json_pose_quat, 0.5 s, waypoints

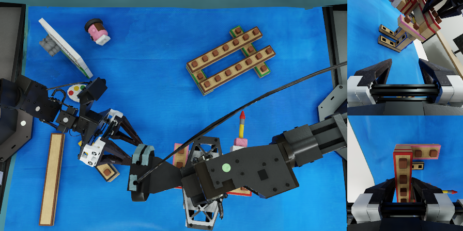R -155 -46 170, -1 -4 -100, 99 -11 0, 31. L -83 97 92, -41 -90 -17, -70 19 68, 58. Camera -163 15 770, 23 -1 -97, 0 -100 1
{"right": {"position": [-0.155, -0.046, 0.170], "rotation": [0.013, 0.744, 0.667, -0.017], "gripper": 0.031}, "left": {"position": [-0.083, 0.097, 0.092], "rotation": [0.634, 0.623, -0.442, 0.120], "gripper": 0.058}}

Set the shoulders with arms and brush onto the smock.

{"right": {"position": [-0.154, -0.047, 0.170], "gripper": 0.000}, "left": {"position": [-0.082, 0.097, 0.092], "rotation": [0.632, 0.623, -0.445, 0.119]}}
